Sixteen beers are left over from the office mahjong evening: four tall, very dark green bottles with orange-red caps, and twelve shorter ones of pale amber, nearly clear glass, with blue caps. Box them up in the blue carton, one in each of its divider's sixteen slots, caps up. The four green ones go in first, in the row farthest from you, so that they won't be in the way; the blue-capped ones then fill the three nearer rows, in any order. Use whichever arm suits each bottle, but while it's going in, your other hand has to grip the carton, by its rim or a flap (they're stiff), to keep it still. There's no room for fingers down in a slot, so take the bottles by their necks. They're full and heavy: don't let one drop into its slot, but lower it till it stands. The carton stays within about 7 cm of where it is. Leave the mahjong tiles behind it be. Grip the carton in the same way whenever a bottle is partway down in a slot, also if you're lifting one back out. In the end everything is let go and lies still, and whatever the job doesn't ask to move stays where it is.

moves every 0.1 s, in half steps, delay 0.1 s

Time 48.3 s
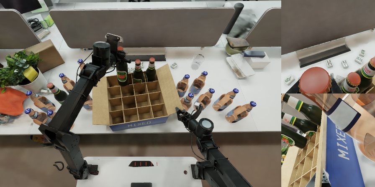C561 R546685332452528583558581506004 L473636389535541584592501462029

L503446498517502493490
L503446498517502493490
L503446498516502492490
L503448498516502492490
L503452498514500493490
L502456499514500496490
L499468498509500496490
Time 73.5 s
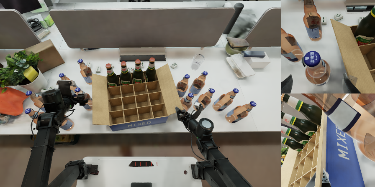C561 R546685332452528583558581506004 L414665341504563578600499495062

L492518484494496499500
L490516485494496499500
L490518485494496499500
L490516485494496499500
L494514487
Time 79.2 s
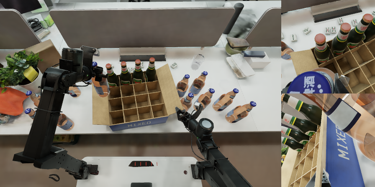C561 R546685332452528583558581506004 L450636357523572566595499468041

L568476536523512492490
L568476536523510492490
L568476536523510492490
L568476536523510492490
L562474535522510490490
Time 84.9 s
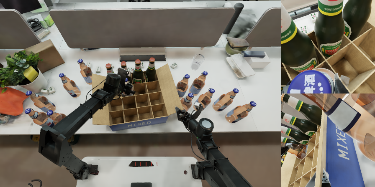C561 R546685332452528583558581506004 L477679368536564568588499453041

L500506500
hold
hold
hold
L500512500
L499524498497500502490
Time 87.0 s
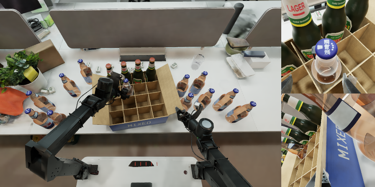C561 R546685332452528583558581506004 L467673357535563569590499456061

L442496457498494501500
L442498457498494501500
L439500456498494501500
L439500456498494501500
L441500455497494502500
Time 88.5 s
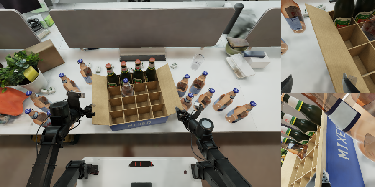C561 R546685332452528583558581506004 L425669329514563576598500482061

L444506456496482501500
L444504456497480499500
L445506457496480498500
L443506459496480498500
L445506457496478498500
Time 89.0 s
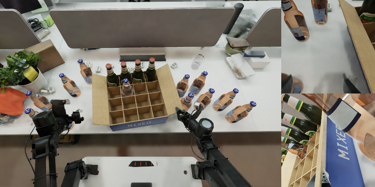C561 R546685332452528583558581506004 L410669319500563577600500501061

L445504457497476499500
L449504460497476499500
L468506473496486498500
L476506478496488498500
L477504480499488498500
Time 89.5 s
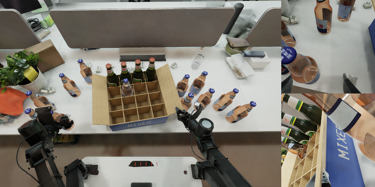C561 R546685332452528583558581506004 L398669311485564575598500520061

L475502481499486498500
L480502485499488498500
L488504489498494497500
L491502489499494498500
L492502491499494498500
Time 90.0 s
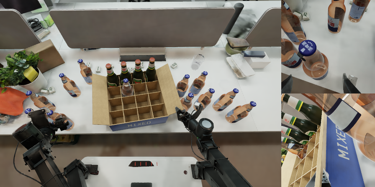C561 R546685332452528583558581506004 L393669307477564573595500530061

L489502491499494498500
L488502489499494498500
L489502491499494498500
L494502494
hold
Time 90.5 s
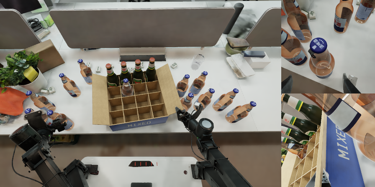C561 R546685332452528583558581506004 L390669305473564572593500536061

hold
hold
hold
hold
hold
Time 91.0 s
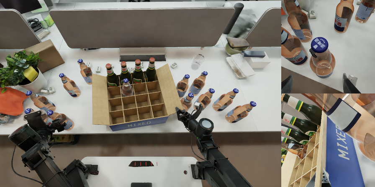C561 R546685332452528583558581506004 L390669304474564572594499535061

hold
hold
L497506507
L494512513
L486524529
L478534539
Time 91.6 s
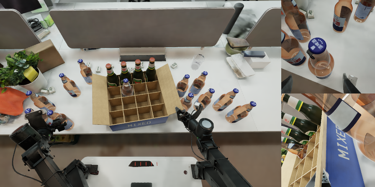C561 R546685332452528583558581506004 L389671307475565572594499534061

L475536546
L473534547
L473532547504496502500
L474530544504496502500
L479520533502496503495
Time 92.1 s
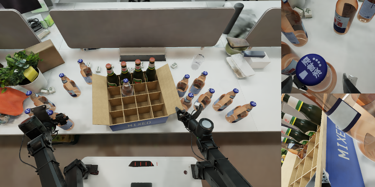C561 R546685332452528583558581506004 L385680316476566571594498534061

L486512522502496503495
L491504511502496503460
L493502504503496501460
L496500501501498502460
L498500501501498502460
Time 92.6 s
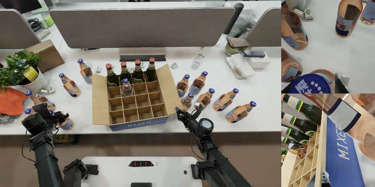C561 R546685332452528583558581506004 L383682320474565571594499534040

L498500501501498502460
L497500502501498502460
L494468506509498506490
L492438510517500510490
L501408512516502509490
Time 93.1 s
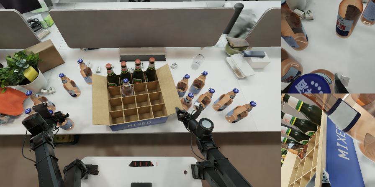C561 R546685332452528583558581506004 L383682319474565571594499535040

L509376518513506508490
L525348537517516510490
L538338549519522511490
L552348552517526508490
L559358549515526504490
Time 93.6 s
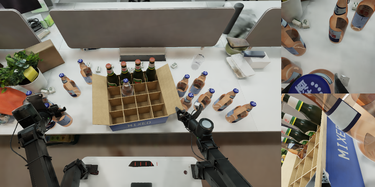C561 R546685332452528583558581506004 L389663322479567571596499529040

L564364549515524504490
L564366549515522504490
L568368551517524503490
L572370550517524503490
L569388545517522503490
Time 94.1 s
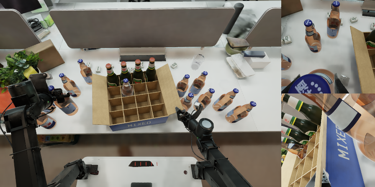C561 R546685332452528583558581506004 L404641332494568573600499509040

L564402541517518503490
L560418539516516502490
L557426539517516501490
L560432539519516499490
L563438540519516499490
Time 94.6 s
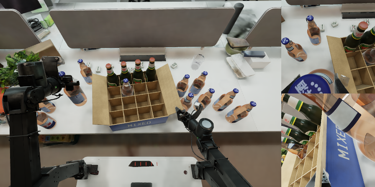C561 R546685332452528583558581506004 L419630341506570571600498494040

L567446542519516499490
L567454542521516498490
L565464543521516498490
L563468544522514497490
L561470548524512496490
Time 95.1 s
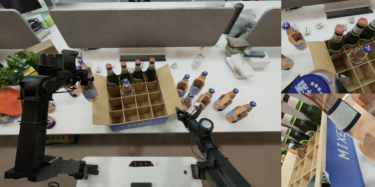C561 R546685332452528583558581506004 L435631348515572568598498480040

L561474551524510496490
L558484550523510494490
L555488550523508494490
L551490548523508494490
L544488548526506495490
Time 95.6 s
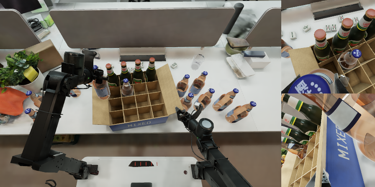C561 R546685332452528583558581506004 L448640356521572566596498471040

L530472538524502493490
L521470532524502493490
L519468528524502493490
L519470528524502493490
L517462525524502493490
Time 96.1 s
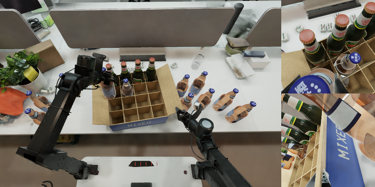C561 R546685332452528583558581506004 L453649360523573565595499468040

L516452523526502492490
L512450521526500492490
L509452521524500493490
L507456517523500494490
L504458514522500493490
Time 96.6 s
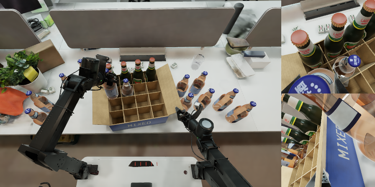C561 R546685332452528583558581506004 L456653362525571566594498466040

L503460515520500494490
L503456515521500496490
L503448515523498494490
L502448513521498496490
L500448514521498496490
